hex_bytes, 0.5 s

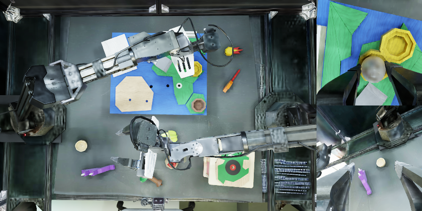R -122 586 -78, -95 31 -2, 10 39 92, 59. L 74 735 201, 27 96 8, 24 1 -97, 33. Camera 861, -2 100 5, 100 2 0

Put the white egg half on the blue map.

8008008008008008000008058047F8801809801A01
